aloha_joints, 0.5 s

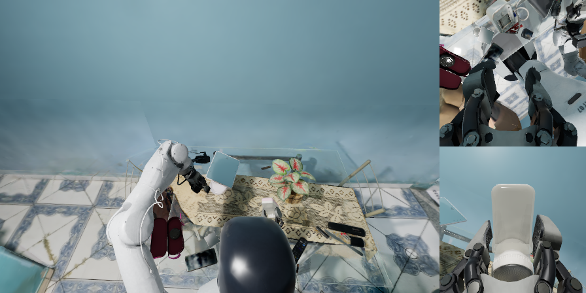R joints -101 -89 80 -113 -123 20 -22, 434 -169 310, 84 5 53, -23 -87 44, 58. L joints -50 -69 52 -59 -77 -15 -86, 484 139 413, -13 -43 -89, -46 -77 44, 39. Camera -49 47 1281, 68 1 -74, -1 -100 -3
[-0.868, -1.204, 0.911, -1.029, -1.345, -0.256, -1.494, 0.32, -1.767, -1.561, 1.388, -1.974, -2.153, 0.343, -0.380, 0.48]

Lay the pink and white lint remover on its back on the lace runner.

[-0.884, -1.223, 0.956, -1.029, -1.383, -0.278, -1.489, 0.33, -1.767, -1.651, 1.581, -2.352, -2.001, 0.049, 0.425, 0.14]
